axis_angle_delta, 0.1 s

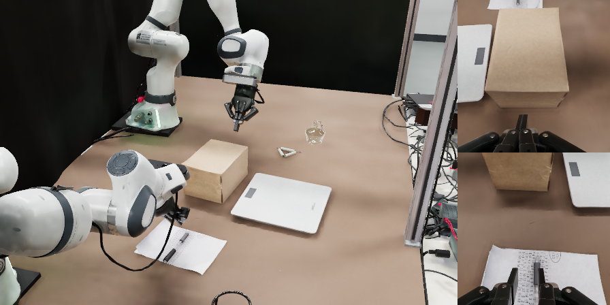R 341 -187 83, 7 59 -81, 99 -10 1, 26. L 381 307 145, -9 -57 -82, -99 15 0, 0. Camera 779 -1181 852, -24 85 -46, 96 28 0

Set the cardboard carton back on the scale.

right position: 0.0 4.4 1.7; rotation: 0.03 0.03 -1.00 1.4; gripper: 1.6
left rotation: -0.78 0.38 0.50 0.1
